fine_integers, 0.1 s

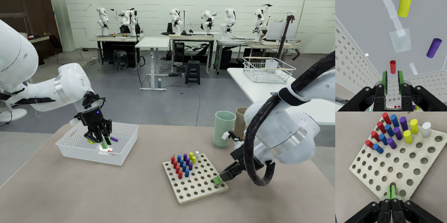R 399 -169 31, 4 65 -76, 79 -49 -38, 0. L 548 275 51, -14 -33 -93, 92 -40 0, 24. Camera -87 -11 565, 88 4 -48, 5 -100 1
39946,-16889,3106,-22394,-10723,-4494,36,54806,27521,5146,24326,15878,-4509,2402

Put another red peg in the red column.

39932,-16894,3106,-22392,-10720,-4490,39,54830,27252,5246,24225,15827,-4672,2400
